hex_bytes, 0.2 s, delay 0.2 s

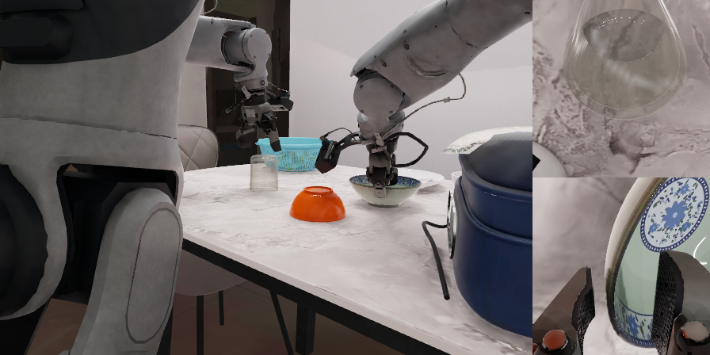R 238 176 808, 18 85 50, 30 -53 79, 30. L -10 114 1008, 15 98 14, 70 0 -72, 96. Camera 222, 0 18 98, 100 0 0

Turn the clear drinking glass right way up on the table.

800800800800800800B758007FA7FE800800800307
